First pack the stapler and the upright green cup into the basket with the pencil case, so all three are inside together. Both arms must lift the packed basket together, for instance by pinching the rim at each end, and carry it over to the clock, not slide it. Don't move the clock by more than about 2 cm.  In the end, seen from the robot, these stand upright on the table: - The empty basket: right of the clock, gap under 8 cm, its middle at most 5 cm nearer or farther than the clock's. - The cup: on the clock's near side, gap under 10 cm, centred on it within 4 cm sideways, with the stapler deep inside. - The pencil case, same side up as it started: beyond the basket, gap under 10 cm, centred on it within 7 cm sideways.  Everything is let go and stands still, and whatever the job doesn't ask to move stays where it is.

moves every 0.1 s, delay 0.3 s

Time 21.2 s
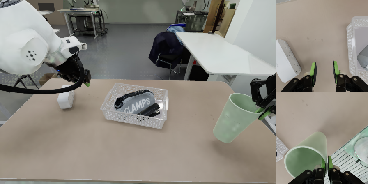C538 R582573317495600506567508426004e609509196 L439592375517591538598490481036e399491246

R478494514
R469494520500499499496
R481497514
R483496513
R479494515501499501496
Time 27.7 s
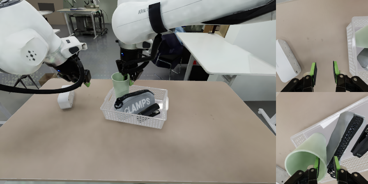C538 R489591379494600504577507437030e578508293 L439592375517591538598490481036e399491246

R500487500
R500474501
R505472499504494498506
R509482497509489496506
R521500494511490495505
R531507493509491496500
R532509495507493497500
R529509495506494498500 L507501500
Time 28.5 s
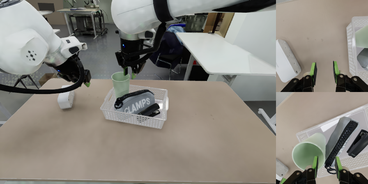C538 R492582379497599514585510447036e581503287 L439592375517591538598490481036e399491247

R528511492505494498500 L513502500
R533512492505495498500 L518503501
R534511493506494499500 L522503502
R532511492506493499500 L526504502
R532511492506493498500 L529504501
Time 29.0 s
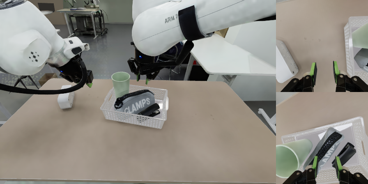C538 R510587376500597524590510459036e587496273 L443592375517591538598489480036e400491248

R529511493506494498500 L526505502
R524509494506494498500 L521503503
R521507495506495498500 L518502502
R517505497505496498500 L514502502
R513504498503496499500 L511502501
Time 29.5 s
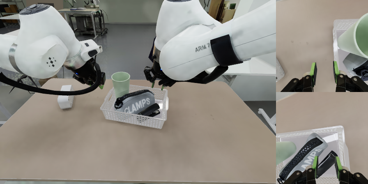C538 R525592372499594534595511471036e592492261 L456594375517591538598490480036e403491252

R507503499 L507501502
R506502500502499500500 L506501501
R505501499502498499500 L505501501
R507502498502498499500 L506502501
R506502499502498499500 L506501502
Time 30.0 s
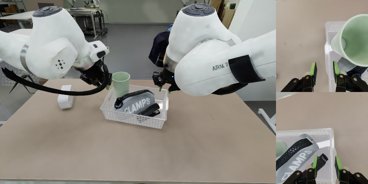C538 R531594371499592538597511477036e594491256 L461595376517591538598490481036e404491255

R506502499 L506501502
R507502499502498499500 L507501501
R505501500 L505500501
L502500501
hold
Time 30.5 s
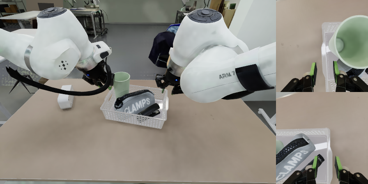C538 R535596370499591541597510480036e595490254 L464596375517591538598490481036e405491256

hold
hold
hold
hold
hold
hold
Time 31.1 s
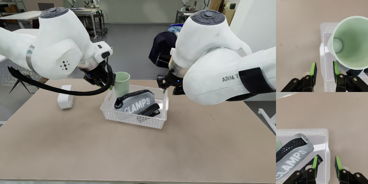C538 R535596370499591542598510481036e595490254 L464596376517591538598490481036e405491257

hold
R500511501 L500512501
R500521502 L500521502
R499520502 L501520502
R500514501 L501514501
R500510499 L500510499
R500514499 L499513499
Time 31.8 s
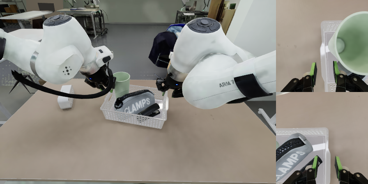C538 R535602371499591541598510481036e594491257 L464602376517591537598490481036e406492260

R500513501 L500512500
R501507501 L500507500
R500505500 L500506499
R500507499 L500507500
R500509500 L500508500
